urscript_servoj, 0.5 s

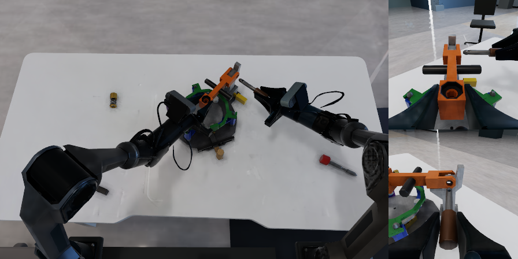R joints -5 114 -50 -67 -59 29, 430 -167 124, 61 75 -26, 78 -63 -1, 17. L joints -38 111 -49 2 -44 -2, 394 -7 135, 75 -61 -25, -63 -78 2, 28. Camera 2 1 852, 40 2 -92, 2 -100 -1
servoj([-0.0840, 1.9852, -0.8788, -1.1723, -1.0253, 0.5135]) # right
rq_move(210) # right
servoj([-0.6695, 1.9409, -0.8508, 0.0342, -0.7739, -0.0323]) # left
rq_move(183) # left

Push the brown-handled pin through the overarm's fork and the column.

rq_move(255) # right
servoj([-0.6739, 1.9506, -0.8472, 0.0250, -0.7741, -0.0211]) # left
rq_move(255) # left
